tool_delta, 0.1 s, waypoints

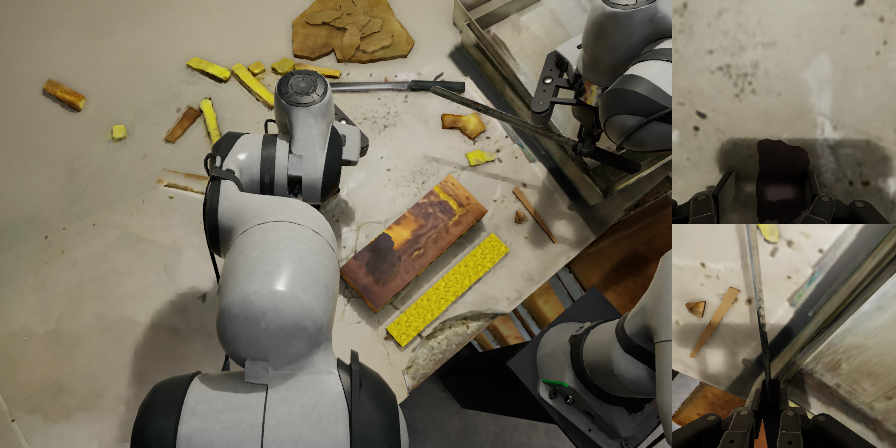R 443 806 403, 27 96 -10, 37 0 93, 17. L -49 928 378, -1 100 0, 65 1 -76, 63. Camera 943, 0 95 31, 100 0 0

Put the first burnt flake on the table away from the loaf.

R500500500500500499483 L501503498499500500499
